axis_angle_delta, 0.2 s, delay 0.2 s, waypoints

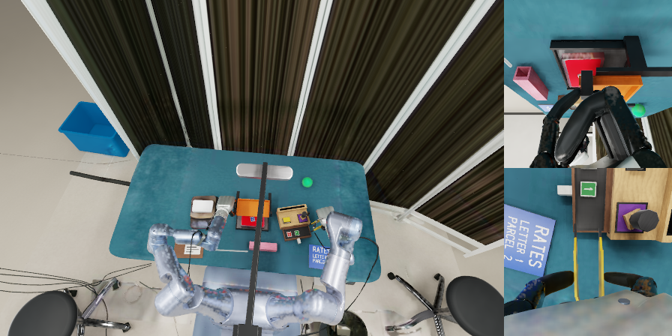R 407 -323 128, -2 8 -100, 97 26 0, 33, tips -10 93 120, -24 122 145, -25 78 85, -39 80 71, -56 81 63. L 443 116 102, 2 -64 -77, 100 2 0, 15, tips 29 95 117, 53 113 138, 40 78 77, 54 79 64, 69 81 54. Camera -84 1 1346, 54 3 -84, 8 -100 2

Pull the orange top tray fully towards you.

right position: 0.0 0.0 0.0; rotation: 0.37 -0.68 0.64 0.2; gripper: 3.1; thumb: 0.0 0.0 -0.1; index: 0.0 0.0 0.0
left position: -5.4 -0.2 -0.1; rotation: -0.56 0.83 0.02 0.3; gripper: 0.0; index: 0.0 0.0 0.0
